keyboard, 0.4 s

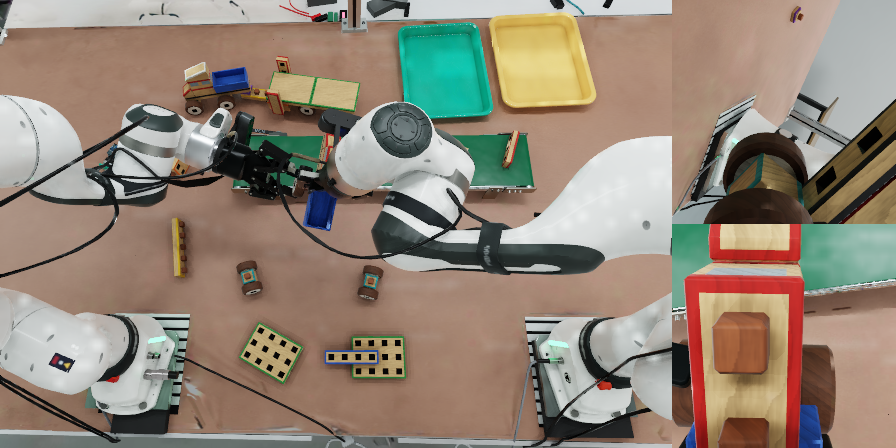R -53 725 308, -32 93 19, 93 34 -11, 53. L -113 767 341, 92 25 -30, 35 -85 38, 52. Camera 1024, -4 95 31, 100 4 0

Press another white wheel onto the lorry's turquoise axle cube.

R> a1 x40 L> d7 f1 s2 x40
